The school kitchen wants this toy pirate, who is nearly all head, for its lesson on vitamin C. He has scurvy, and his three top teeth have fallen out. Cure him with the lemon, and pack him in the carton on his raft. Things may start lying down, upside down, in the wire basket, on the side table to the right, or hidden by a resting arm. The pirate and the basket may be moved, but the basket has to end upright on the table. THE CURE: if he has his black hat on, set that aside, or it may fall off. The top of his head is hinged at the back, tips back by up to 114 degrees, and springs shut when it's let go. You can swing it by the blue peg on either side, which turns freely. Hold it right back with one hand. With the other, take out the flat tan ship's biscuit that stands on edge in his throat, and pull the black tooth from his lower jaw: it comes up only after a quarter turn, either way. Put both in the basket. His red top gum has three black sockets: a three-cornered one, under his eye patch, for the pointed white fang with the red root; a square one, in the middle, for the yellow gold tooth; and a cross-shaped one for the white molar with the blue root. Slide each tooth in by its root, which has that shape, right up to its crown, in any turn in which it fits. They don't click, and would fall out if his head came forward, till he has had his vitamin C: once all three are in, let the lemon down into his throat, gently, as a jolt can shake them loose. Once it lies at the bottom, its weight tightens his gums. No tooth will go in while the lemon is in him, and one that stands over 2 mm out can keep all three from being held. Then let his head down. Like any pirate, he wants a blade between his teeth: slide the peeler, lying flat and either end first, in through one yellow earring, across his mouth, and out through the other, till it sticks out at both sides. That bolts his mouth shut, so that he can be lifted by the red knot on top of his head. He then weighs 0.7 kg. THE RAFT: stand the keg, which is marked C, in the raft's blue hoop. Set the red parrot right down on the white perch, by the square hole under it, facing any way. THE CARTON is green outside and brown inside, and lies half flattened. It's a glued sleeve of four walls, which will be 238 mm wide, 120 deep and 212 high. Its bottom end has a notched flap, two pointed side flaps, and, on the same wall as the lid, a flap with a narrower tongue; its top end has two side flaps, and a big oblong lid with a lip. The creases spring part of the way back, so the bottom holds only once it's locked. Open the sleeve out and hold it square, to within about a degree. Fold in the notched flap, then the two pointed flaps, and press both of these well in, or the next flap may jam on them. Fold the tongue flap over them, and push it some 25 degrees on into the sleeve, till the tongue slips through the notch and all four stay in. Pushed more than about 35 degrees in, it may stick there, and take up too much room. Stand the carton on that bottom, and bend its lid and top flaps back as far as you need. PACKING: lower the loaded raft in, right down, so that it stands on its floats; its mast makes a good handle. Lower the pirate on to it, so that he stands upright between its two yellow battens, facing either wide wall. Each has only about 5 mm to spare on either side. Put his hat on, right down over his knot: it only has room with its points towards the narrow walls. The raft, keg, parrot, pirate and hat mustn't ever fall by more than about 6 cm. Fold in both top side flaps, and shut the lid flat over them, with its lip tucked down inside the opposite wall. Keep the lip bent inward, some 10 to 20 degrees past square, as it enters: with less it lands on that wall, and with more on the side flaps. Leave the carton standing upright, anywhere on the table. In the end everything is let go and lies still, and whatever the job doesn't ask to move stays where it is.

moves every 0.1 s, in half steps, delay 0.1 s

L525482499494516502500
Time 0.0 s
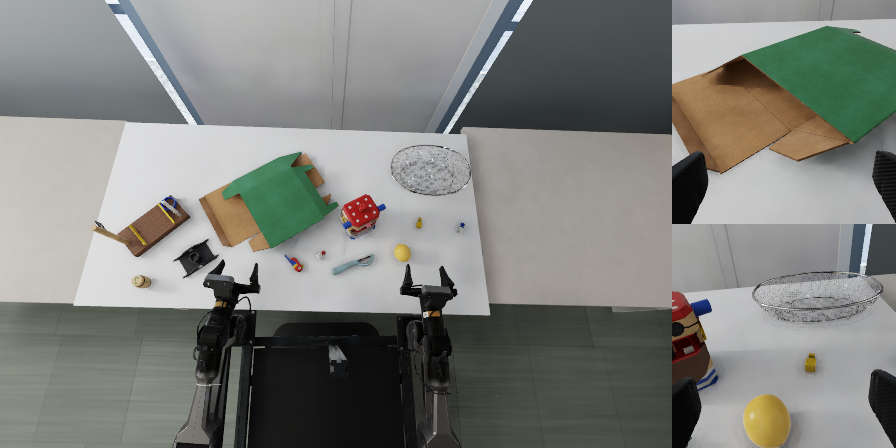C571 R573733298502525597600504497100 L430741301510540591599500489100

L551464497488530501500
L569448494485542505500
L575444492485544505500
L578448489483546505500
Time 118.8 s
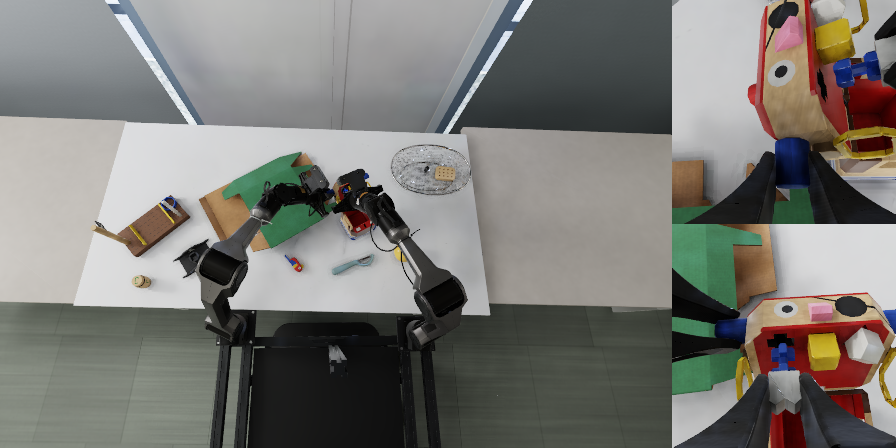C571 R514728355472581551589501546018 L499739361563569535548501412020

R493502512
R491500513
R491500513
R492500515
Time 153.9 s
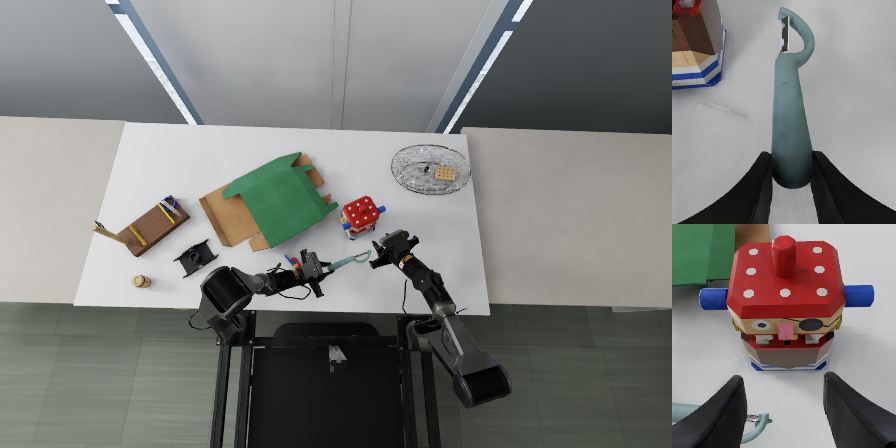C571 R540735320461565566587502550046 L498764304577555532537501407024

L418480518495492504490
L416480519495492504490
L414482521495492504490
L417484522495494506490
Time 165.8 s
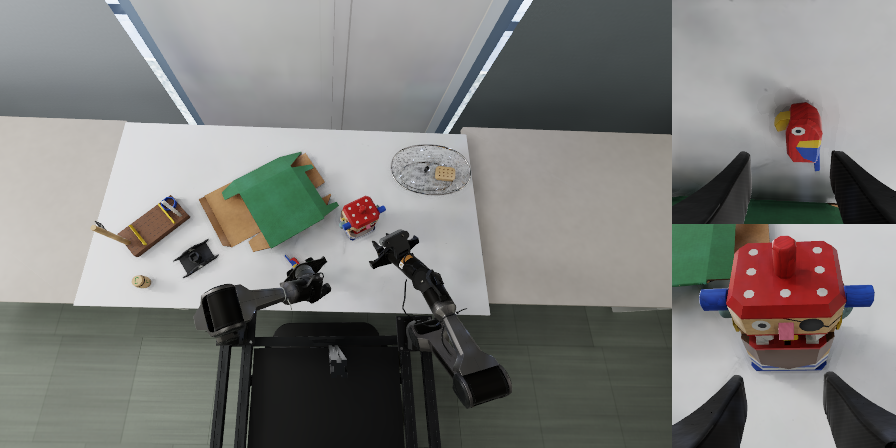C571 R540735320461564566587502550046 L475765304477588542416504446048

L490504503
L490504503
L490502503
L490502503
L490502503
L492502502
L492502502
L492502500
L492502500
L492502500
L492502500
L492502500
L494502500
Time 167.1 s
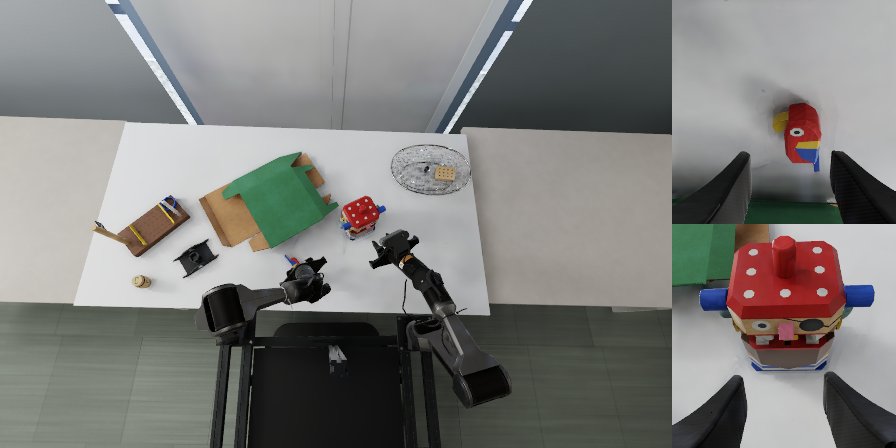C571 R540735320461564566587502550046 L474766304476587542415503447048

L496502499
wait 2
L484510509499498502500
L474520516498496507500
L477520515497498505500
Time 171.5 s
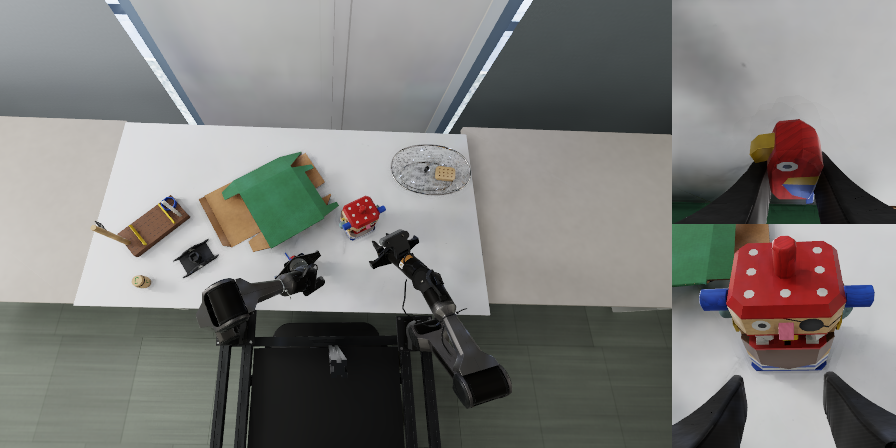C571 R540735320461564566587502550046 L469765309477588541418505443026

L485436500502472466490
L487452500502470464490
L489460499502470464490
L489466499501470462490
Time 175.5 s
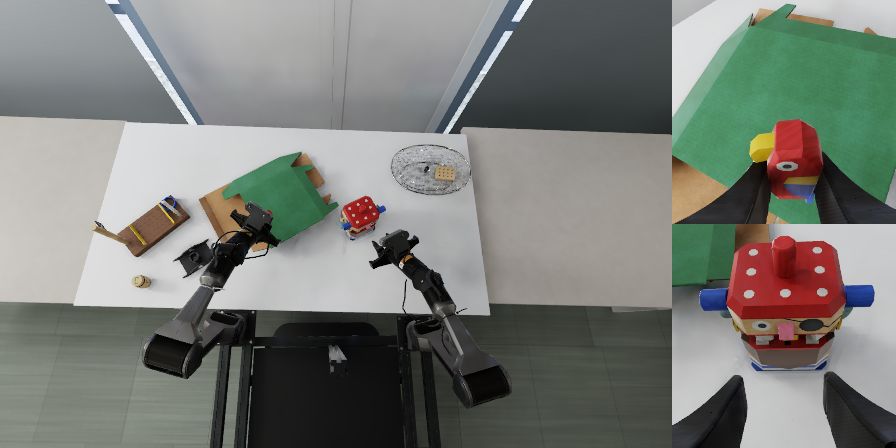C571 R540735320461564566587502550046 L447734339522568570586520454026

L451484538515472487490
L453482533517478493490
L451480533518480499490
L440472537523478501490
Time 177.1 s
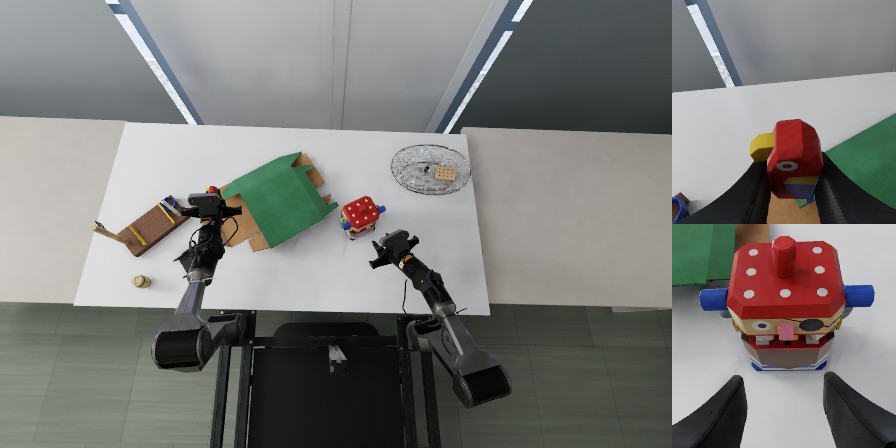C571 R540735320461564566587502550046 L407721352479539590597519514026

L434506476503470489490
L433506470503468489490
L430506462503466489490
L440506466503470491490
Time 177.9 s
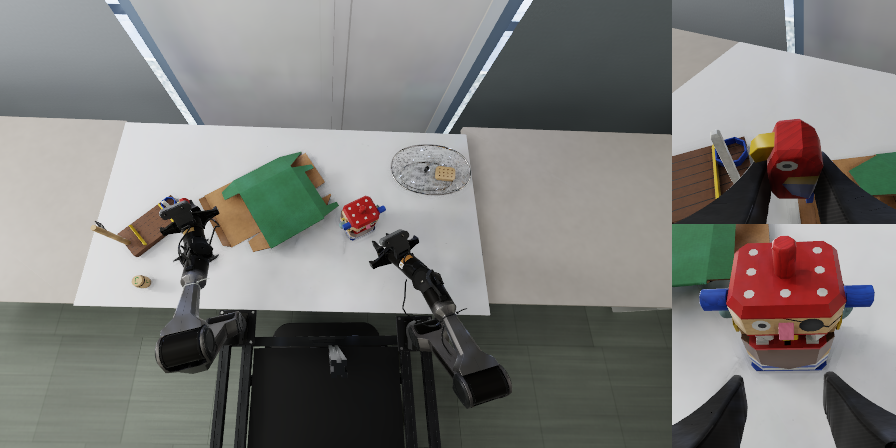C571 R540735320461564566587502550046 L386725342454544577587505549026

L451508454502472491490
L453508453502472491490
L467504466502480493490
L476502469503484495490
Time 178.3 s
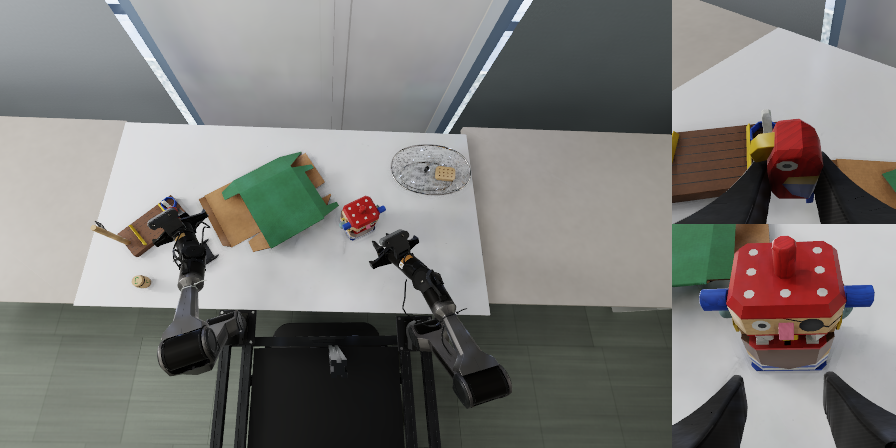C571 R540735320461564566587502550046 L379726336446546570579500561026

L479502473501486496490
L479502473501486496490
L482502474501488498490
L485500477501490498490
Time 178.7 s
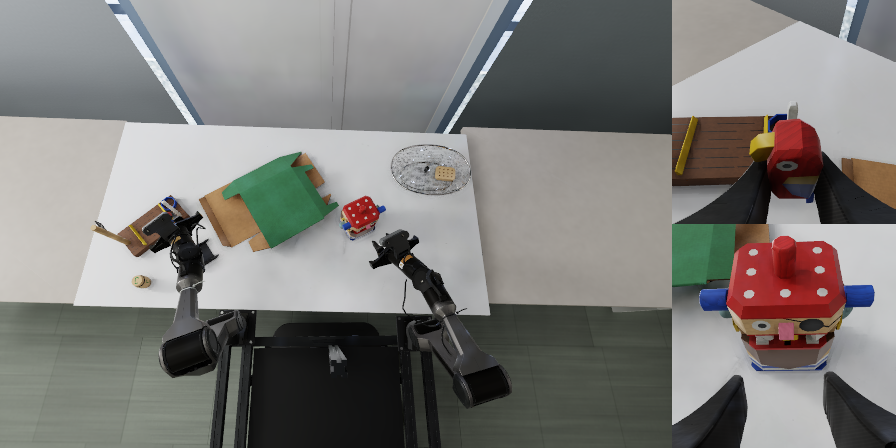C571 R540735320461564566587502550046 L375727332442548566574497567026

L487500479501490498490
L488500481501490498490
L488500481501490498490
L489498484500492500490
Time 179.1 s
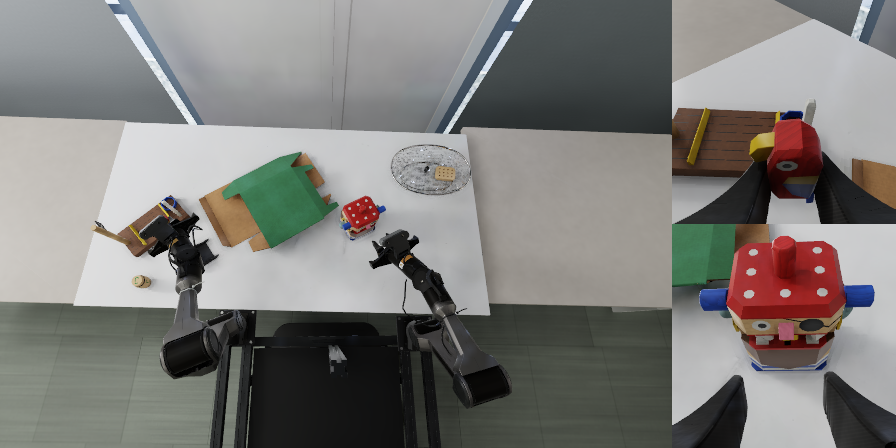C571 R540735320461564566587502550046 L373728330440549563570495571026

L494498487
L498496492
L498496494
L498496494
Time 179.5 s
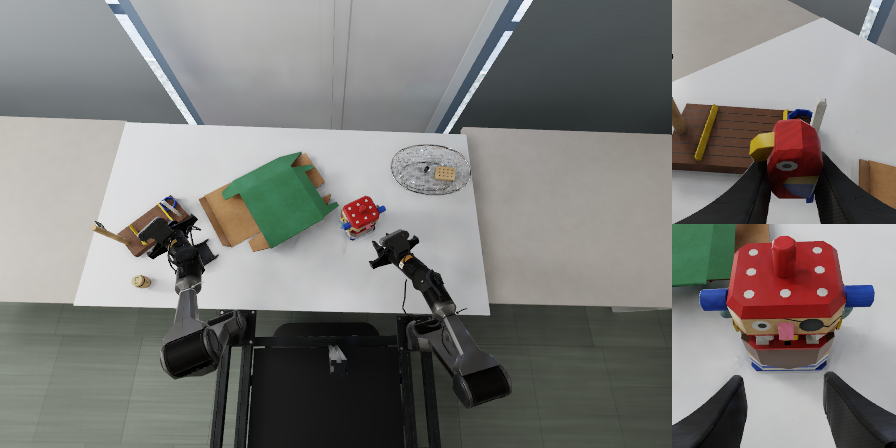C571 R540735320461564566587502550046 L373728329439550562569495572026

L499496496
L501496496
L501496496
L501496496
L501496496
L501496496
L501496496
L501496498
L501496498
L501496498
L501496498
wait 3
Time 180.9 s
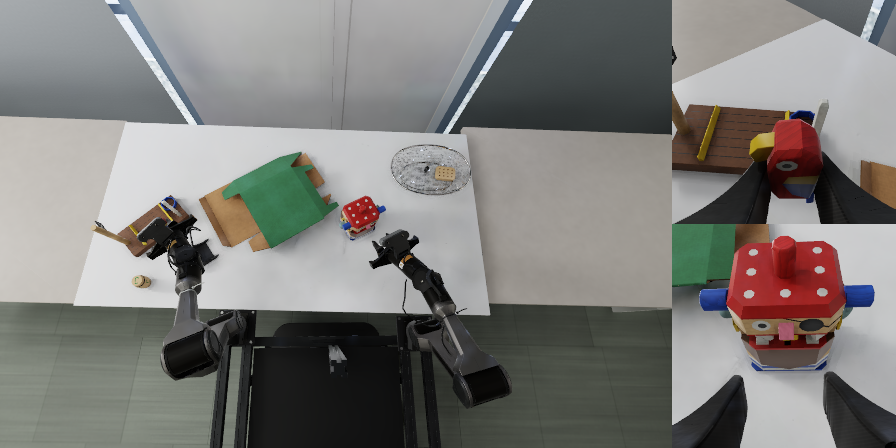C571 R540735320461564566587502550046 L372728328438549562569495573026

hold
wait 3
L490502530500502500490
L482506558500504500490
L483504555
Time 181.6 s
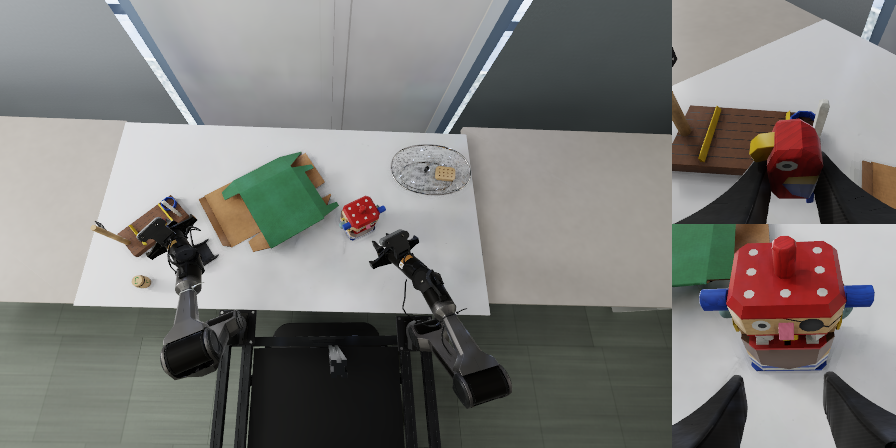C571 R540735320461564566587502550046 L371729332439549562569496572026

L484502559499504498490
L485502561
L485504563499506498490
L492504544
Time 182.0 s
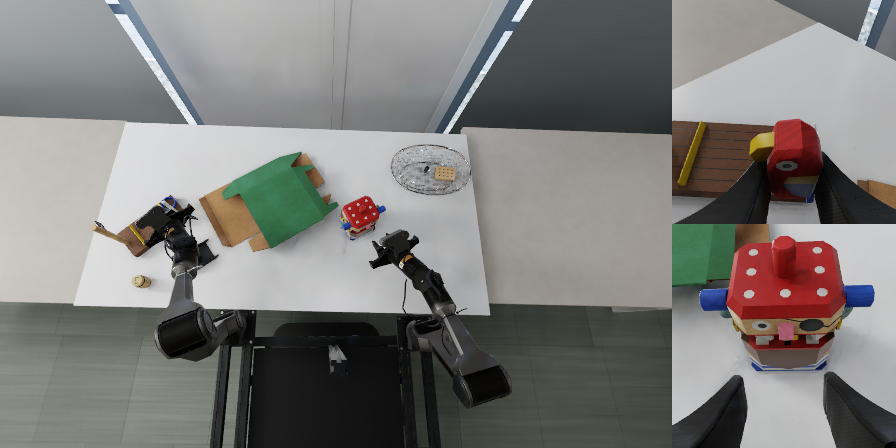C571 R540735320461564566587502550046 L368729340439549562570497571026

L494504537
L492504536
L489504534
L491504532
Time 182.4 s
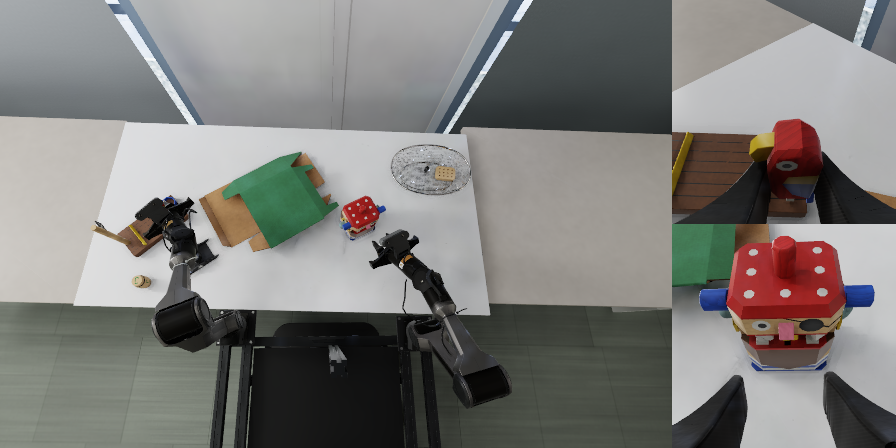C571 R540735320461564566587502550046 L367730345440550563571497570026

L491502526
L490502524
L490502522
L488504522
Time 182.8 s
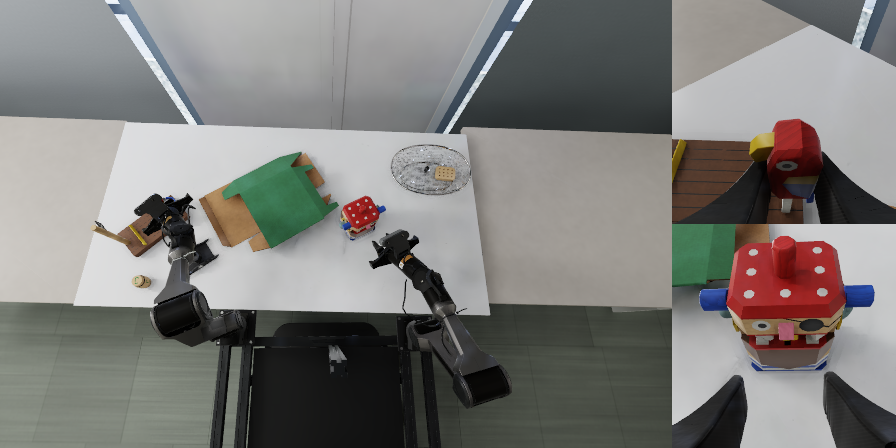C571 R540735320461564566587502550046 L365730347440550563571497570026

L489502520
L494502516
L497502511
L498502509
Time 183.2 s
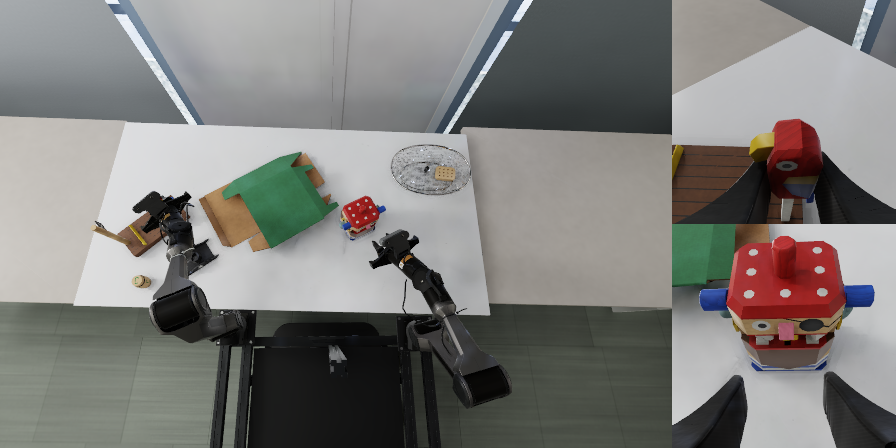C571 R540735320461564566587502550046 L364730348440550563571497570026

L498502509
L500502508
L500502508
L500502508
L500502508
L500502508
L500502508
L500502508
L500502508
L500500508
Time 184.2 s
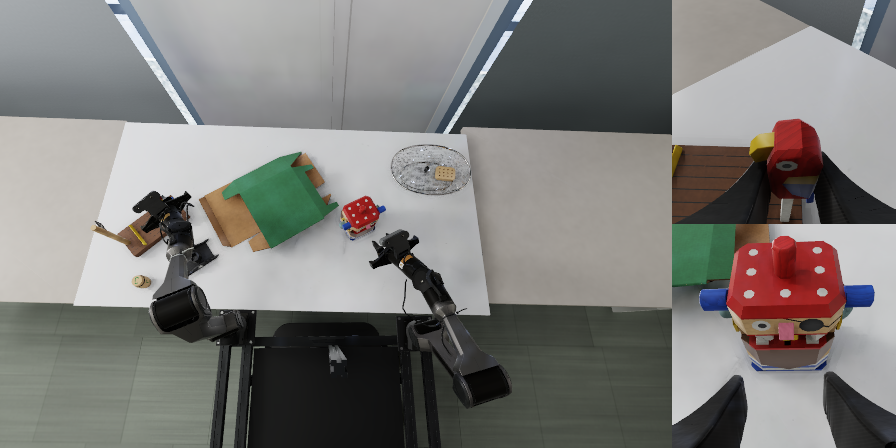C571 R540735320461564566587502550046 L364730349440550563571497570026

L499500504
hold
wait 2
L493504506
L488508510
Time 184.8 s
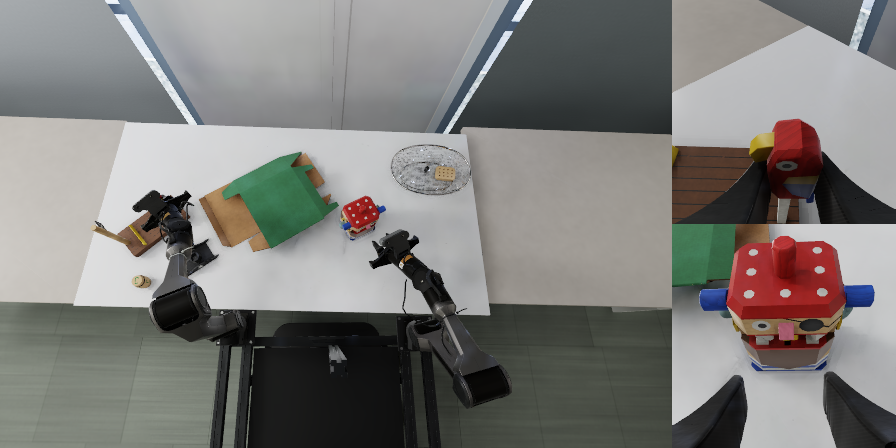C571 R540735320461564566587502550046 L364731350441550563571496570026

L488510510
L490512509
L493512506
L497512503
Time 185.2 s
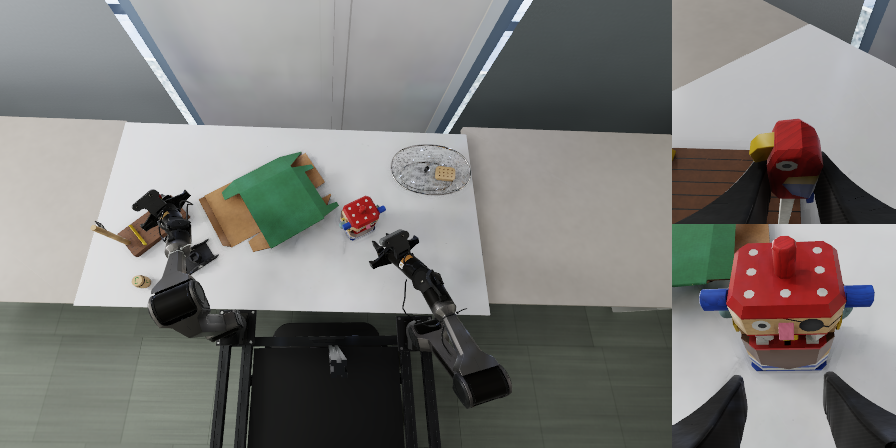C571 R540735320461564566587502550046 L362733351441550563572496570026

L498510501
L498512499
L495516497
L495516497
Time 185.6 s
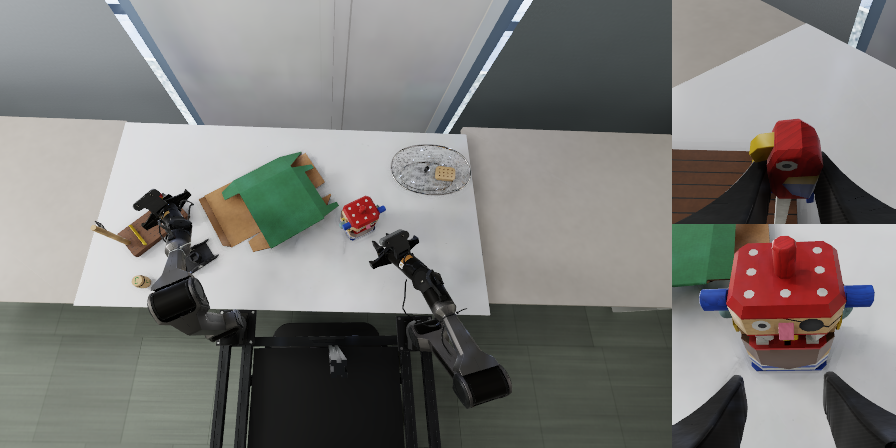C571 R540735320461564566587502550046 L362734352442550564572495569026

L495518497
L497518497
L496516495
L498514494
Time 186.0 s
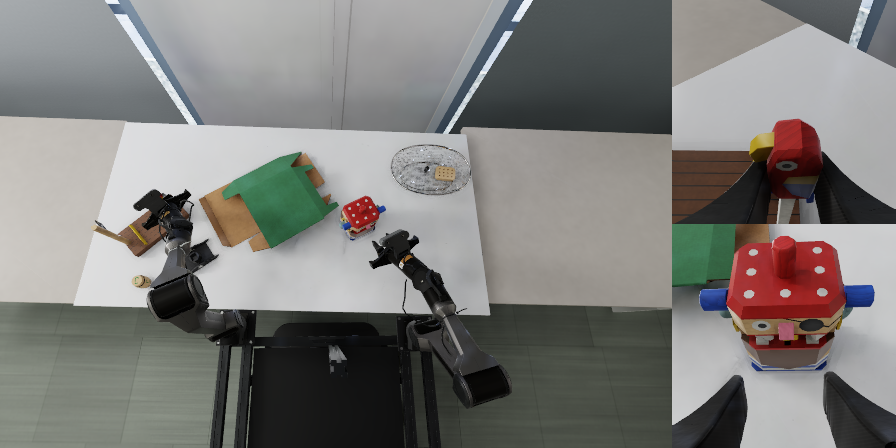C571 R540735320461564566587502550046 L362735353441549564572495569026

L500512492
L500512492
L500510492
L498508494
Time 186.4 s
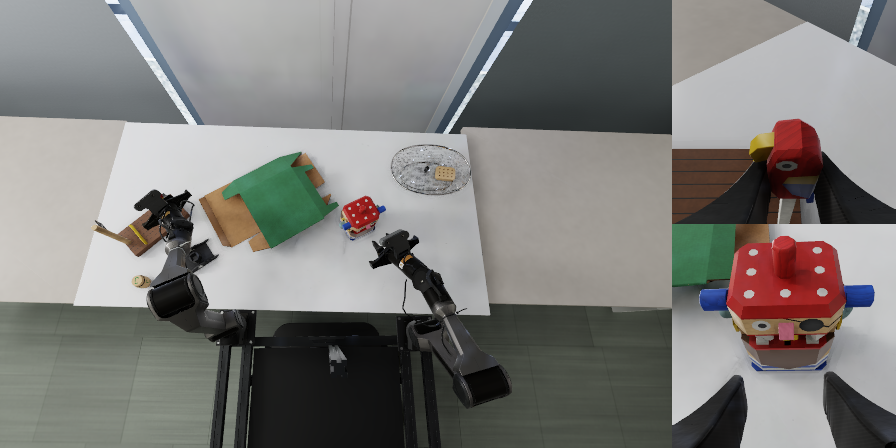C571 R540735320461564566587502550046 L362736353442550564572495569026

L498506492
L498506494
L498506494
L500506494
L500504494
L498504494
L498504494
L500504494
L500504494
L500510492
L500516492
L500516492
L500518494
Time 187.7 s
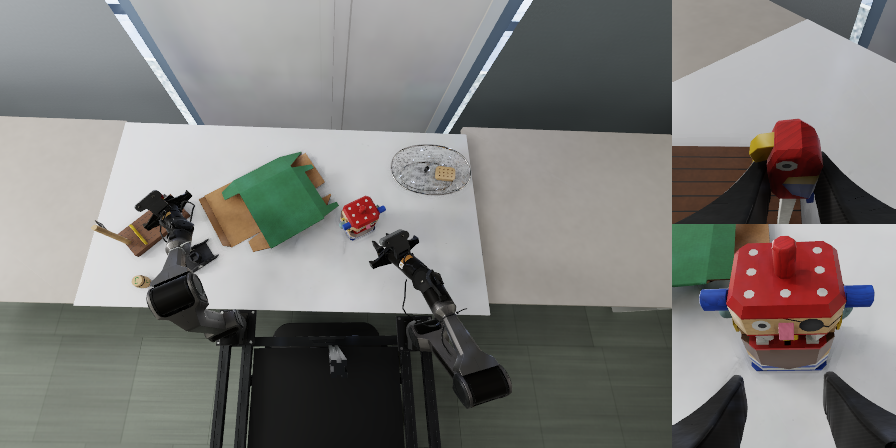C571 R540735320461564566587502550046 L362738352442550564572495569026

L498518494
L498516494
L500514494
L502514491
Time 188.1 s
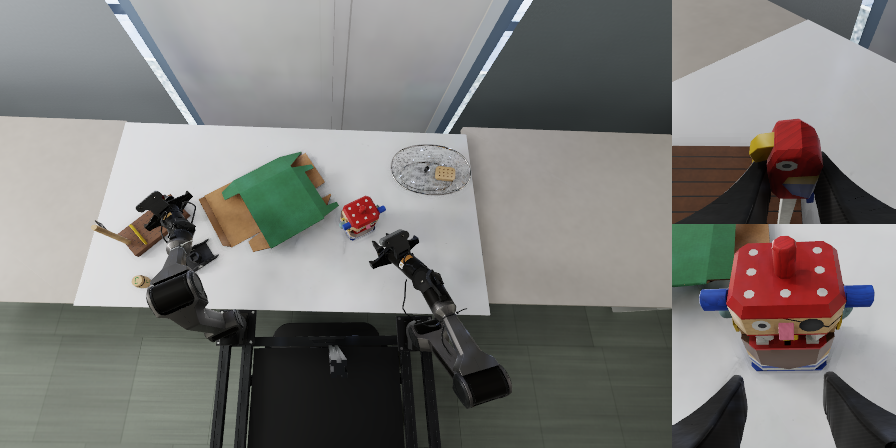C571 R540735320461564566587502550046 L361738353441549564572495569026

L502514491
L502514491
L502516491
L502514491
L502514491
L502514491
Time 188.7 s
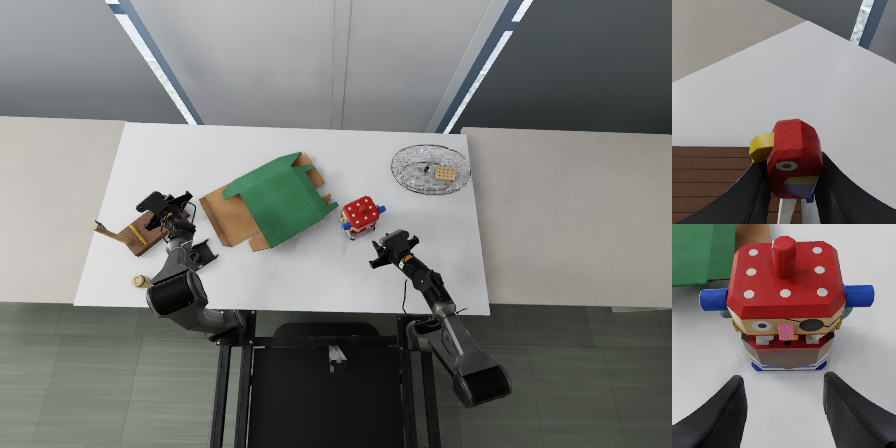C571 R540735320461564566587502550046 L361738353441549564572495569026

L502514491
L502514491
L502514493
L502514493
L503514495
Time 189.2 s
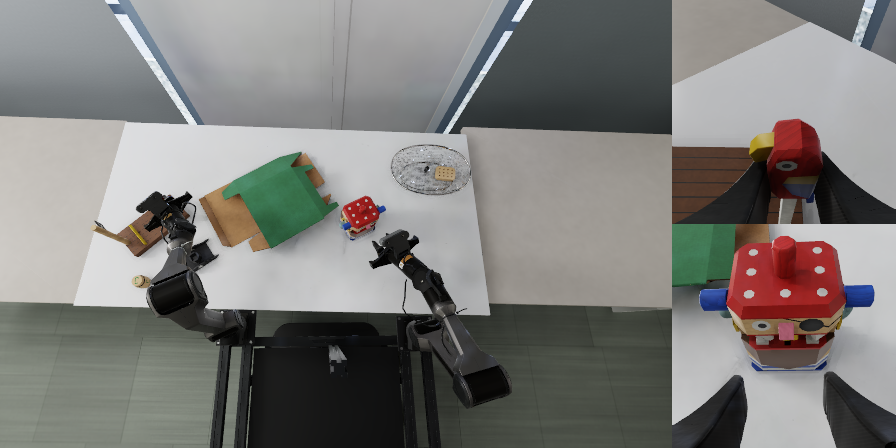C571 R540735320461564566587502550046 L361738352440548564572496570026

L503514495
L503514495
L503514495
L505514494
L503514495
L503512497
L503512497
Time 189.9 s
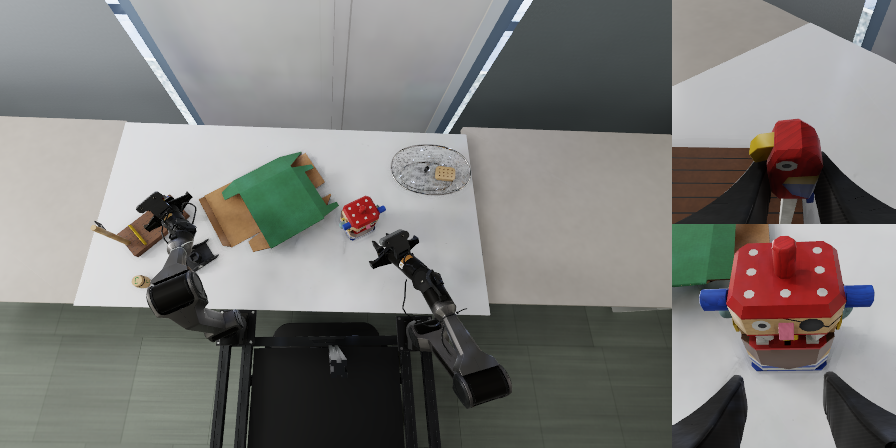C571 R540735320461564566587502550046 L361738352440548564572496570026

L503512497
L503512497
L503512497497502497518
L503512497497502497518
L503510497497502497512
L501496502
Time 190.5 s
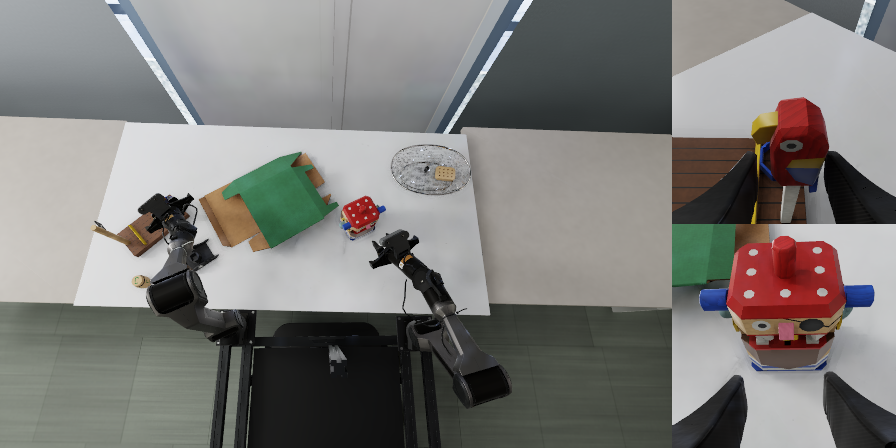C571 R540735320461564566587502550046 L362741351441551563572497570042

L499488504
L499488504
L497488505
L497488505
L497488505
L497488503
L497488503
L499488504
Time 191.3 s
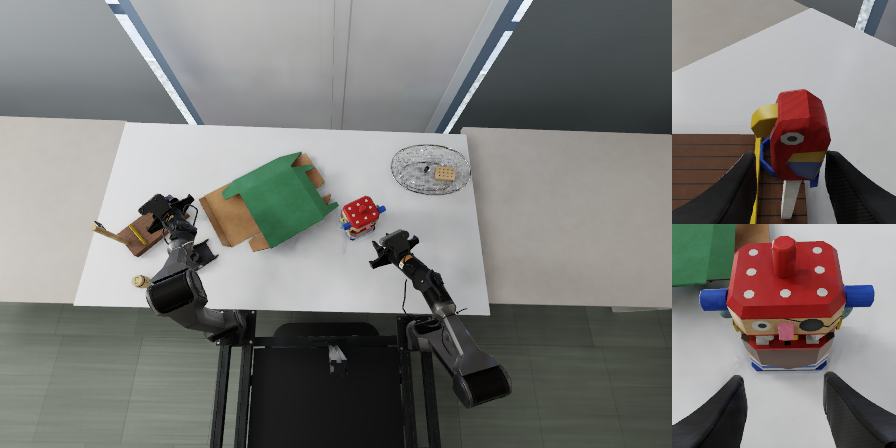C571 R540735320461564566587502550046 L362741351442551563572497569042

L499488504
L499488504
L499488504
L499488504
L499488504
L499488504
L499488504
L499488504
L516474485
L533458465
L531464464
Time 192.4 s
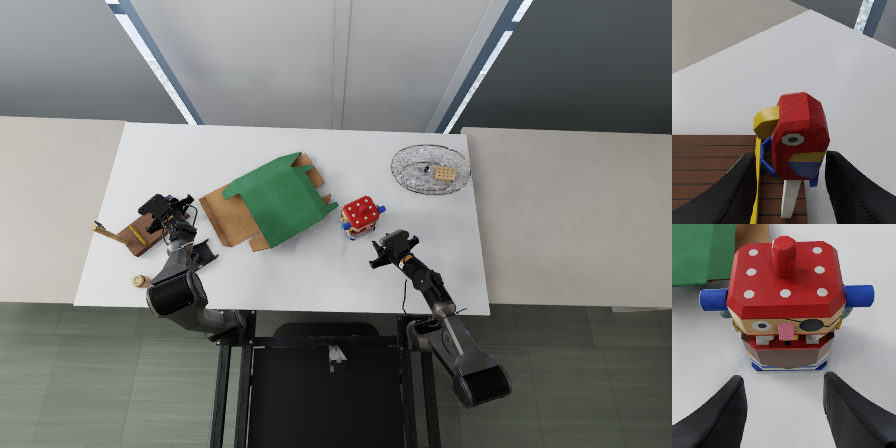C571 R540735320461564566587502550046 L364737348441550563571496570042

L523470451510498493500
L515470439519498488500
L510474443519498488500
L487470443518494482500
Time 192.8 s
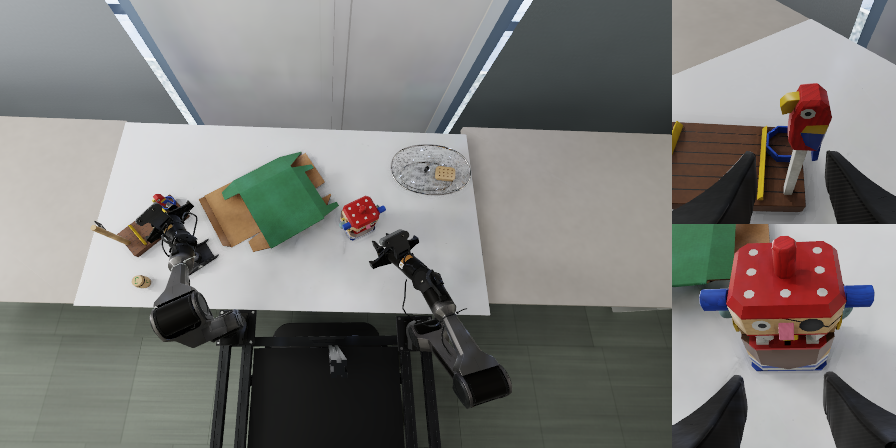C571 R540735320461564566587502550046 L366733340443548566570487570042

L471470444515490475500
L451468448503486468500
L441468455489484464500
L431462470482482466500
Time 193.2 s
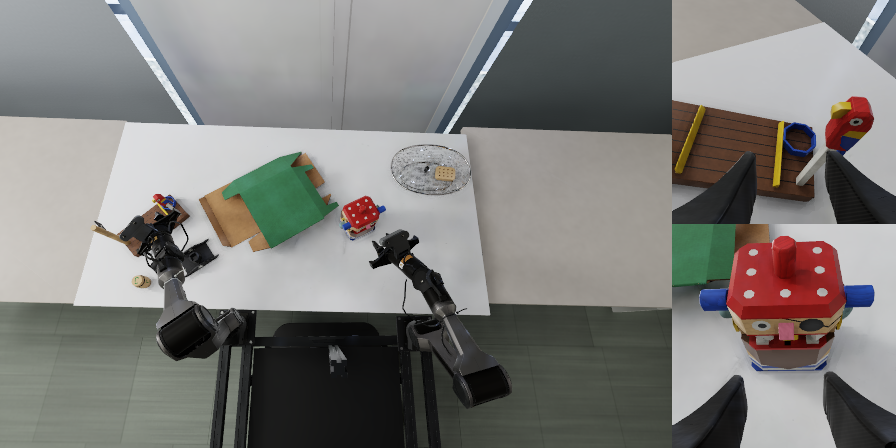C571 R540735320461564566587502550046 L359729331446556563561475575042

L431464479480478468500
L433476484477472473500
L433484484473468481500
L437484485474462489500
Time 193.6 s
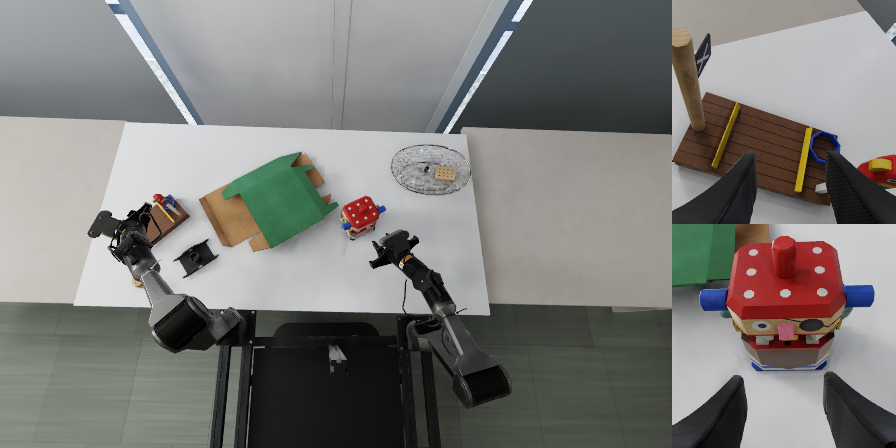C571 R540735320461564566587502550046 L348723329448571549547476585042

L439482485474460495500
L448482486478458502500
L455484488479458508500
L459486489483458513500
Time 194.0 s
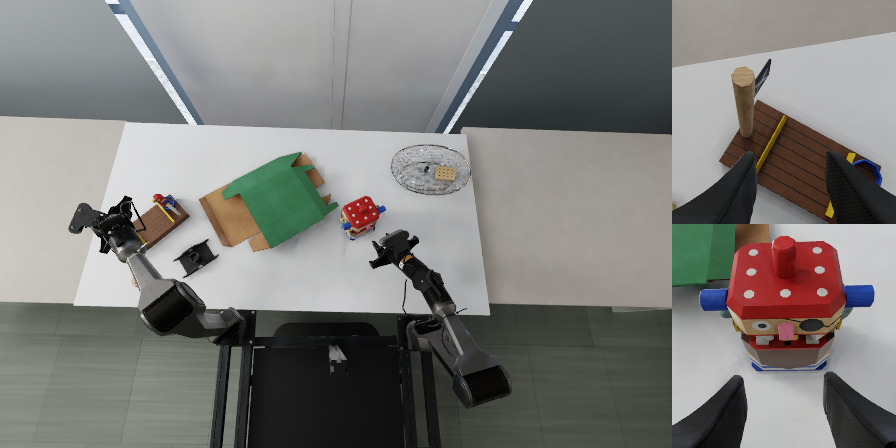C571 R540735320461564566587502550046 L337721326439576522522489597042

L461488489484460515500
L471490492489472512500
L476496497494482508500
L481502499497490505500
